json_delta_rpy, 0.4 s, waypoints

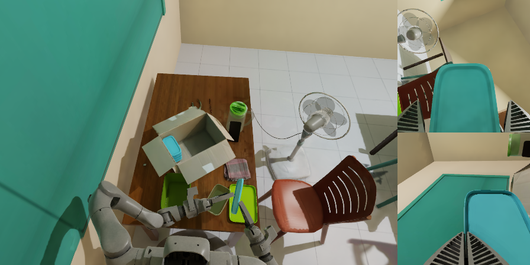R 312 -225 258, 82 46 33, 32 10 -94, 1. L 368 -170 226, 39 -92 2, -33 -13 93, 119. Camera -80 -32 1420, 57 3 -82, 7 -100 1

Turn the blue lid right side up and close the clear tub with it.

{"right": {"position": {"x": -1.3, "y": 0.7, "z": -0.7}, "rotation": {"roll": 0.7, "pitch": -0.1, "yaw": 0.1}, "grip": 0.00}, "left": {"position": {"x": 10.4, "y": -32.5, "z": -0.3}, "rotation": {"roll": -1.0, "pitch": 0.5, "yaw": 0.5}, "grip": 1.00}}
